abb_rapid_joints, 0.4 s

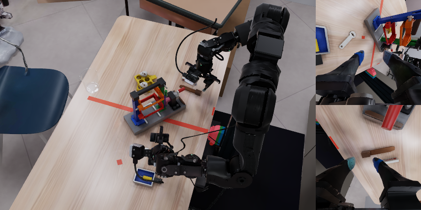R joints 1 46 -36 96 27 36 -59, 172 -169 56, 0 19 -98, 92 -39 -7, 45. L joints 7 -26 -13 88 -72 -3 73, 257 173 131, 38 -63 -67, 12 -69 72, 45. Camera 99 646 1151, 16 -52 -84, -95 -30 0
T_ROB_R: MoveAbsJ [1.3,45.5,-36.1,96.4,27.0,35.7,-58.8], vmax, fine, tool0;
T_ROB_R: g_MoveTo 45.2;
T_ROB_L: MoveAbsJ [7.2,-26.0,-12.6,88.5,-72.0,-3.4,72.8], vmax, fine, tool0;
T_ROB_L: g_MoveTo 45.3;

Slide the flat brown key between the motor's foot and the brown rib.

T_ROB_R: MoveAbsJ [9.6,50.1,-47.0,94.5,24.3,42.0,-51.2], vmax, fine, tool0;
T_ROB_R: g_MoveTo 48.3;
T_ROB_L: g_MoveTo 44.9;
